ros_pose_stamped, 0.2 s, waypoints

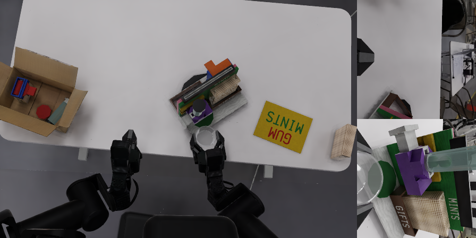R 401 -34 58, 88 25 -40, 27 -96 0, 68. L 352 196 138, 85 5 -53, 6 -100 1, 0. Camera 130 17 1420, 22 3 -97, 14 -99 0
right_pose: {position: {x: 0.4007, y: -0.0342, z: 0.0576}, orientation: {x: -0.830, y: -0.113, z: -0.540, w: 0.076}}
right_gripper: {position: 0.0680}
left_pose: {position: {x: 0.3520, y: 0.1958, z: 0.1379}, orientation: {x: -0.874, y: -0.030, z: -0.485, w: 0.013}}
left_gripper: {position: 0.0000}

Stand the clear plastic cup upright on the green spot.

right_pose: {position: {x: 0.4114, y: -0.0320, z: 0.0558}, orientation: {x: -0.831, y: -0.114, z: -0.540, w: 0.076}}
right_gripper: {position: 0.0266}
left_pose: {position: {x: 0.3522, y: 0.1960, z: 0.1380}, orientation: {x: -0.874, y: -0.030, z: -0.485, w: 0.014}}
